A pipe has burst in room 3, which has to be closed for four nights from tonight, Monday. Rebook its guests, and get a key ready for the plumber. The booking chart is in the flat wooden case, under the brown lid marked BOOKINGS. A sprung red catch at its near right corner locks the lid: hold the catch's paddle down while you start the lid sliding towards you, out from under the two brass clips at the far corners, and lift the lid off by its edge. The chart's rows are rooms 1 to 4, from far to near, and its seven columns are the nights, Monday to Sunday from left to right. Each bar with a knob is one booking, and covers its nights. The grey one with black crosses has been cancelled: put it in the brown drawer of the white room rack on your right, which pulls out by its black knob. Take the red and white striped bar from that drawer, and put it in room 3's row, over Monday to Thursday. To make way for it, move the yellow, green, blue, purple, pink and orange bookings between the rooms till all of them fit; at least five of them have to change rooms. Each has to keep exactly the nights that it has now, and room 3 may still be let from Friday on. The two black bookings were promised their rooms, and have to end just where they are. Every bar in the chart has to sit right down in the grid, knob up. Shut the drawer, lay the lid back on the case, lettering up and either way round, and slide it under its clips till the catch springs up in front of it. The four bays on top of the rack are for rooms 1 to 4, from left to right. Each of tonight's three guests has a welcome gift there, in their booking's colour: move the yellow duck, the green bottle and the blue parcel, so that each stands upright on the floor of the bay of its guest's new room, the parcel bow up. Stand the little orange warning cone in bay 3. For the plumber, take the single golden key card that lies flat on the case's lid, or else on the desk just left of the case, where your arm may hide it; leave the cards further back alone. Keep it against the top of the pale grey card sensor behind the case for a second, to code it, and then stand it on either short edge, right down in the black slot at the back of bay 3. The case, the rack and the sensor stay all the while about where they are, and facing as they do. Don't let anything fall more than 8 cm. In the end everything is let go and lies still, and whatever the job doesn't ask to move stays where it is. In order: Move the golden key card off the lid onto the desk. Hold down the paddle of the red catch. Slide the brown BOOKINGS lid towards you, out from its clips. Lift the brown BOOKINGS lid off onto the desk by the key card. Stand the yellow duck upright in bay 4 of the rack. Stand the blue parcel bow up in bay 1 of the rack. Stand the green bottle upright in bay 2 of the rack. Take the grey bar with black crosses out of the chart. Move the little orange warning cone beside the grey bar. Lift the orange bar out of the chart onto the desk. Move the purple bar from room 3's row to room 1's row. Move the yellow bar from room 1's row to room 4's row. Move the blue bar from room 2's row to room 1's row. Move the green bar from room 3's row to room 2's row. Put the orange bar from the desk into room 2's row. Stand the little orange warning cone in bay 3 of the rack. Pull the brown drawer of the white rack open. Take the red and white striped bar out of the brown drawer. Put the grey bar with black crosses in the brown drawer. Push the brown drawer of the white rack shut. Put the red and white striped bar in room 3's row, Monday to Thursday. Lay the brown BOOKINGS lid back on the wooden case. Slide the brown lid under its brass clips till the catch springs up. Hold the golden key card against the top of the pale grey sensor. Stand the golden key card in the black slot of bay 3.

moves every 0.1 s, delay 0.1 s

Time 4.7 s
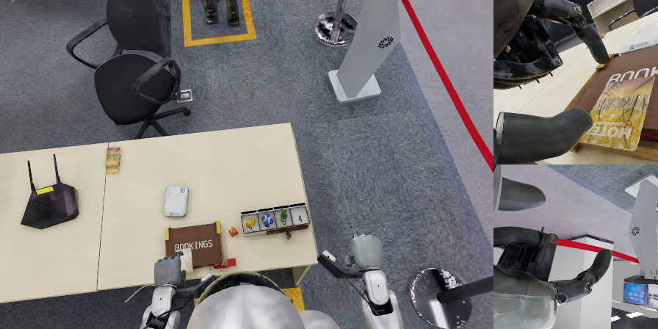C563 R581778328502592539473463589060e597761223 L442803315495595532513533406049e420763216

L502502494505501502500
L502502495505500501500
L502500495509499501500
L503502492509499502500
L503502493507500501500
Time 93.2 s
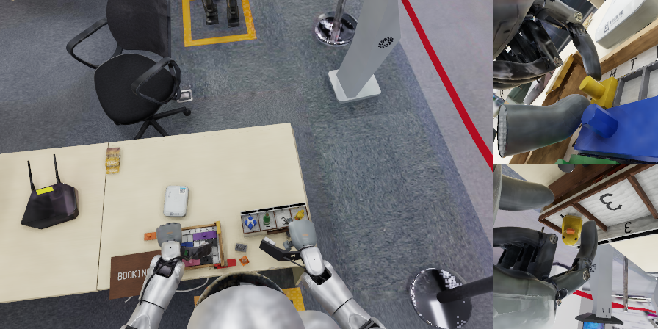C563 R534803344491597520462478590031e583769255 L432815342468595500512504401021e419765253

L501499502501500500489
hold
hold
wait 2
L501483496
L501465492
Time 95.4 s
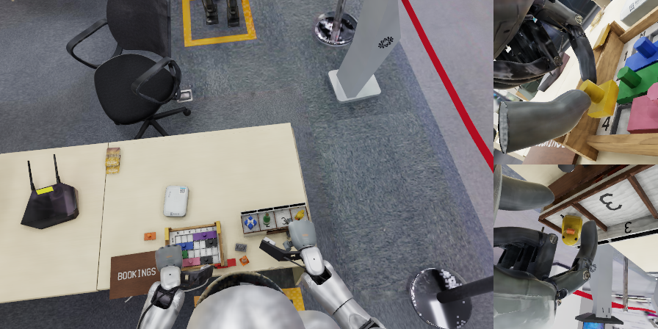C563 R534803344491597520462478590031e583769255 L435810321469595501513506401011e419766231

L500507496
L500505497
L500503498
hold
hold
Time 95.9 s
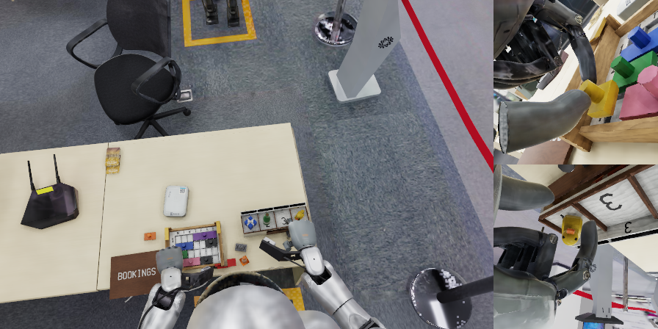C563 R534803344491597520462478590031e583769255 L435812320468595501513505401011e419766231

hold
L499504499499500500500
L498506500498500499500
L498504501
L498502502
L499504501
L499505501
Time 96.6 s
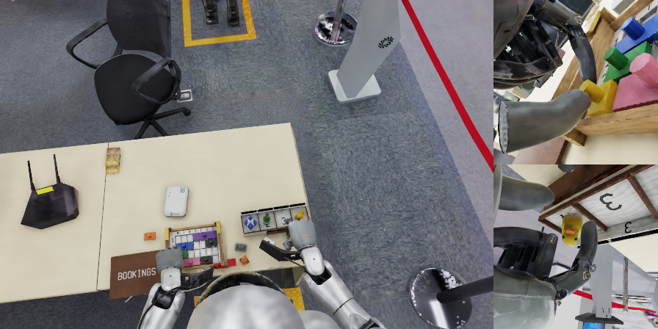C563 R534803344491597520462478590031e583769255 L435814320469595499513504401011e419766231

L500505501
L500503501
L500502500
L500502499
L500502499
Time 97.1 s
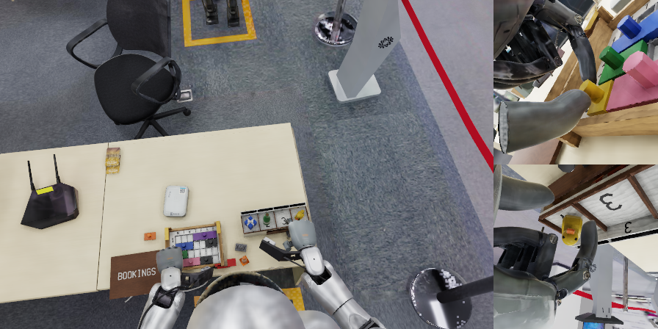C563 R534803344491597520462478590031e583769255 L435815321469595500513504401011e419766232

L500502499
L500502499
L500502499
L500502499
L500502499
L500502499
L500502499
L500502499
L500502499
L500502499499500500516
L500502499499500500516
L500501499500500500508
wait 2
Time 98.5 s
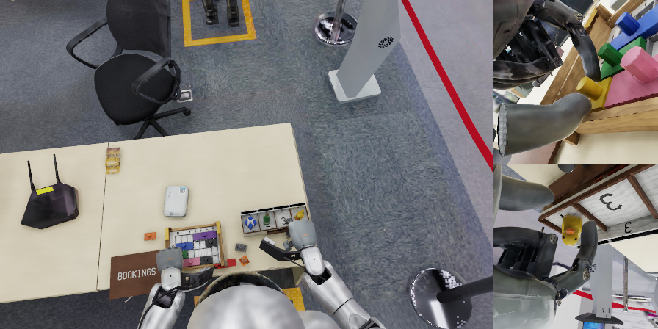C563 R534803344491597520462478590031e583769255 L435816320469595500513504401019e419766232

hold
L501495499
L501490498
L500473499
L499458500
L499451502501500500505
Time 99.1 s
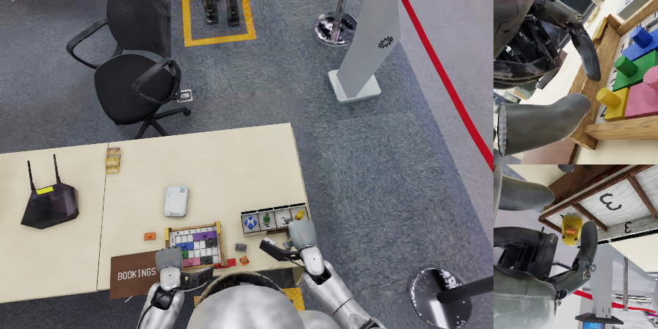C563 R534803344491597520462478590031e583769255 L435808320469595499512503401019e419766231

L499452501501500500505
L499451502
L499451503
L499470503e511502507
L499489502e507501502
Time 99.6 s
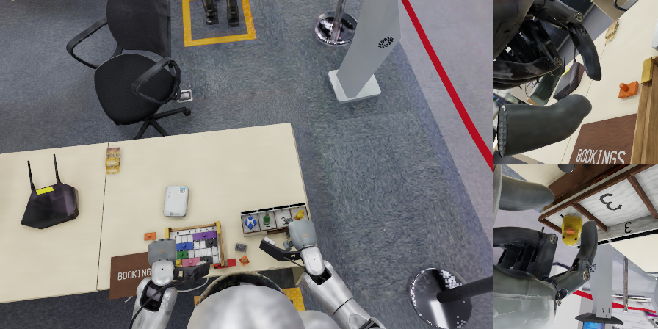C563 R534803344491597520462478590031e583769255 L435785320469595499512503401021e420766233

hold
hold
L501501502500501500500e499500502
L508506507500506498500e495500507
L518511514499512497500e490500514
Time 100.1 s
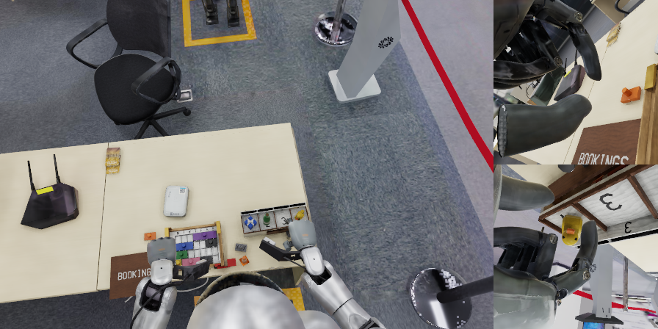C563 R534803344491597520462478590031e583769255 L436784320470595500510503401021e421767234

L525516519498517496500e486499521
L528520521498521495500e482498526
L525524520497524495500e479496529
L520526518495525495500e477493532
L512526515494524496500e476490534
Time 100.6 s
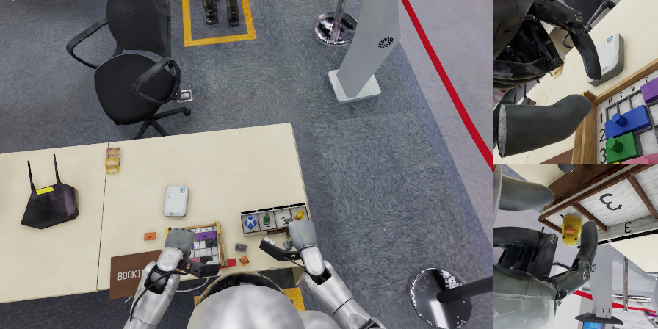C563 R534803344491597520462478590031e583769255 L450795329481598504473499404021e413765246

L502524513494522497500e476488533
L492522511493519497500e477485532
L483519510492517498500e478484530
L476514509493514499500e480483527
L473509509494511499500e482483523
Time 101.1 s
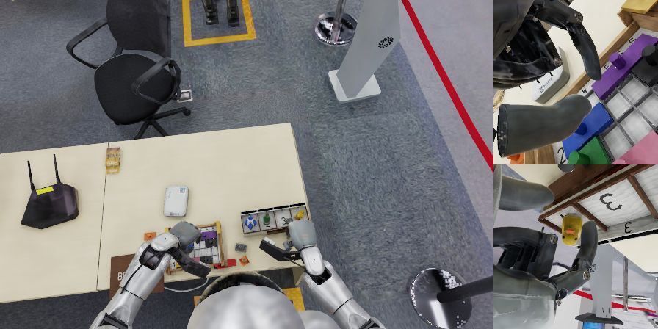C563 R534803344491597520462478590031e583769255 L449807333489599496439490421021e402759261

L474506507495508499500e485485518
L479502506497505499500e489489513
L486500503498503500500e493493507
L494500502e497497503
L498500501
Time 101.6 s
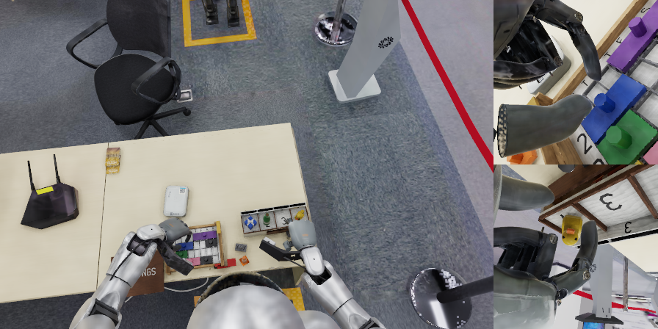C563 R534803344491597520462478590032e583769255 L439809336490599490430486430021e396753268

hold
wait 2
L500507500
L500516499
L501516498
L501512499
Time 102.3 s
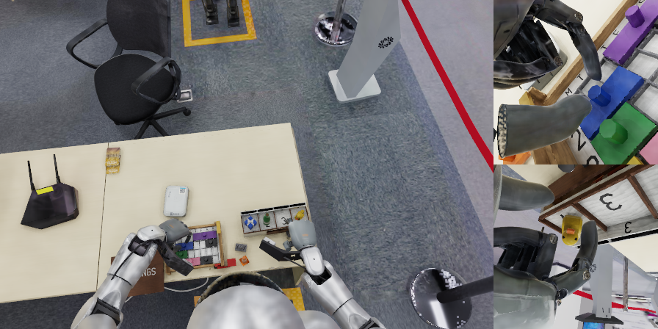C563 R534803344491597520462478590032e583769255 L439813336490599490430486430021e397753269

L501506500500500500496e497495506
L501502501e494494506
L497500502500500501488
L499500501500500500488
hold
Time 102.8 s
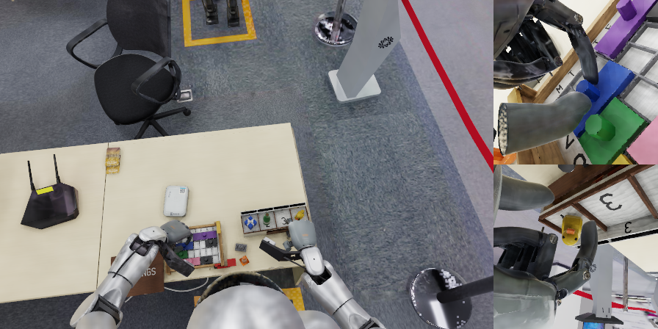C563 R534803344491597520462478590032e583769255 L439815336490599490430486430013e396752271

hold
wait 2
L499486503
L498471507
L499480512
L499498512
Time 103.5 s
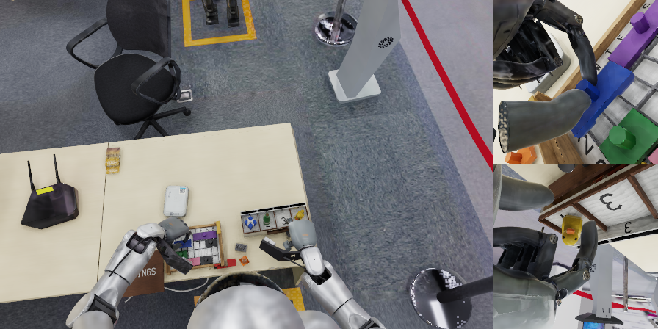C563 R534803344491597520462478590032e583769255 L438809337490599489430485430011e395751271

L500505508
L501504507e500493510
L501503506e499493510
L498503506
L500502506
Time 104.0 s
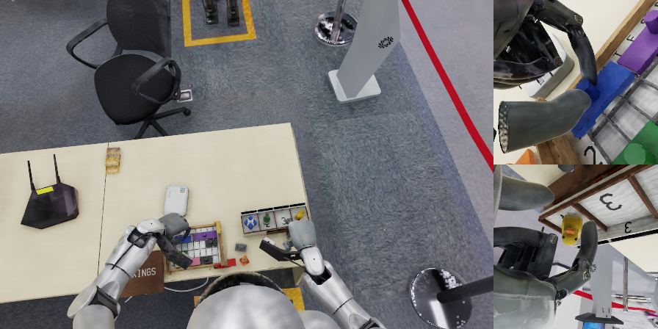C563 R534803344491597520462478590032e583769255 L438811341490599490430486430011e396748276

L502503505
L501502504
L502500502
L502499501e498496503
L502499500e497496503
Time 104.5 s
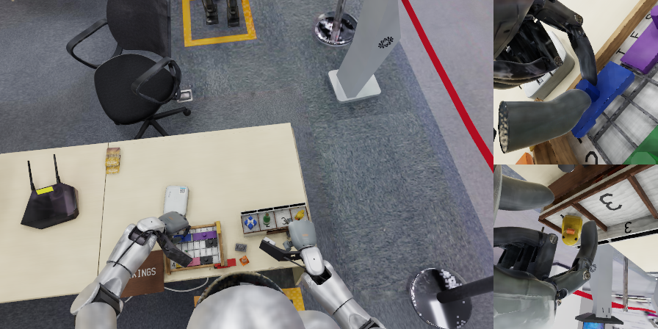C563 R534803344491597520462478590032e583769255 L438812343490599490430486430011e397748277

hold
hold
hold
hold
hold
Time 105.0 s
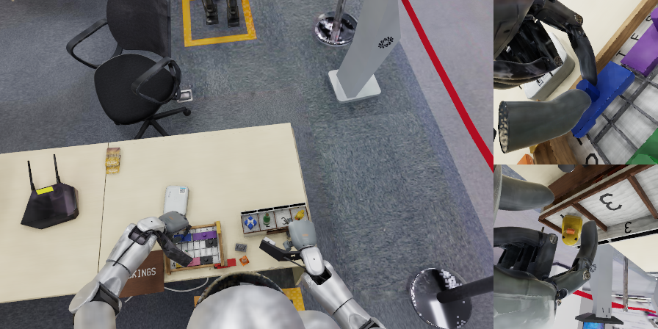C563 R534803344491597520462478590032e583769255 L438812343490599490430486430011e396747278

hold
hold
hold
L500502501501499499500
L501505501502499498500
L500506499
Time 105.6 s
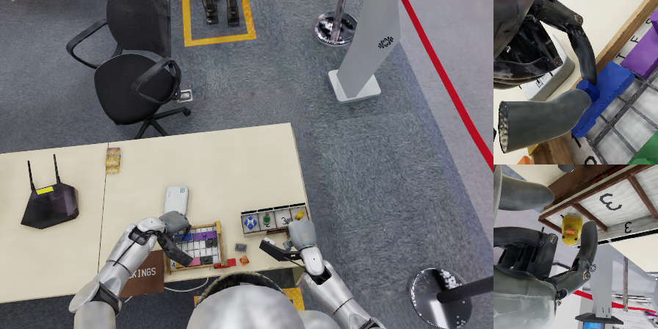C563 R534803344491597520462478590032e583769255 L438812343491599492430488429011e396747278

L500505498
L500505499
L501507499
L501507500
L500504500e499497504
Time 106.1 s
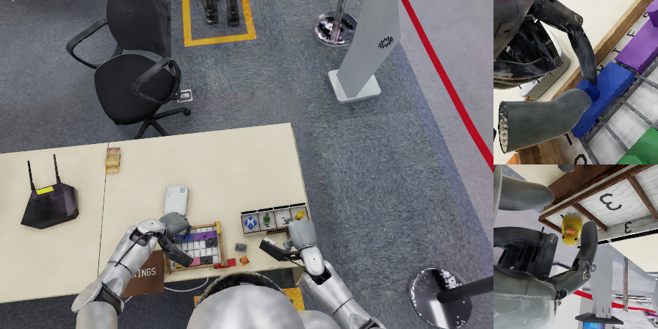C563 R534803344491597520462478590032e583769255 L438815343492599492431489429011e398748278

L500502499e497496503
L499502499
L499502499
L499502499
L499502499
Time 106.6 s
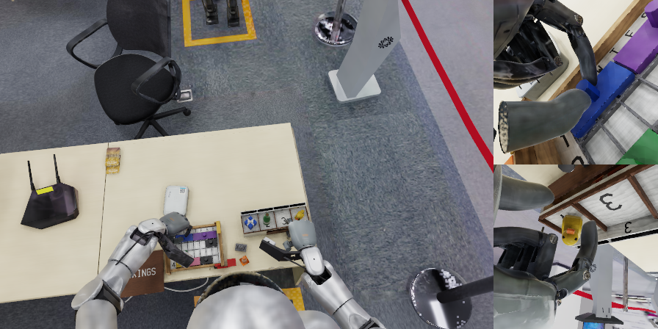C563 R534803344491597520462478590032e583769255 L439815343492599492430489429011e398747279

L499502499
L499502499
L499502499
L499502499
L499502499
L499502499
L499502499
L499502499500500500516
L499502499500500500516
L499502498500500500509
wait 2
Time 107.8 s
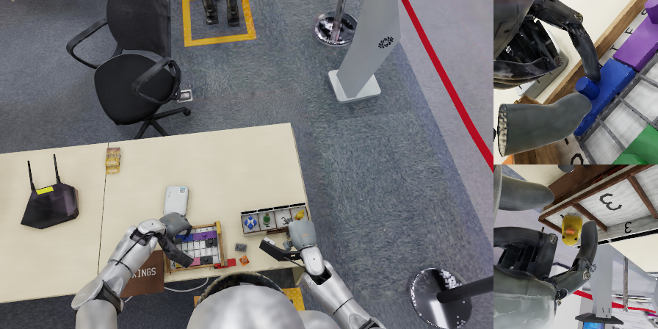C563 R534803344491597520462478590032e583769255 L438816343492599492430489429019e397747279

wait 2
L500495499
L499490499
L499480495502500501500
L499473490504500502500
L499482482507501503505
L498494480508501504505
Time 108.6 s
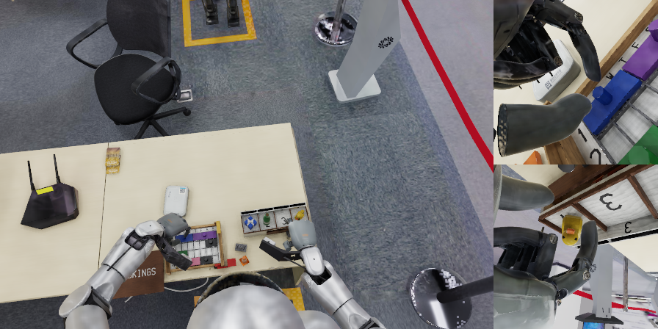C563 R534803344491597520462478590032e583769255 L438808340490599496430490429020e390746274

L499500480506501504500
L500499488504500502500
L500500490503500501500
L500501492503501502500
L500502492503501502500
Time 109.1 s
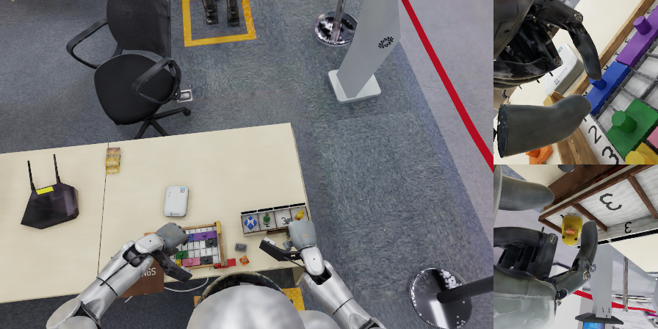C563 R534803344491597520462478590032e583769255 L437808332484599505430493429021e385747266

L500501494
L499502494502500501500
L500501495503500501500
L500501494
L500501495502500501500
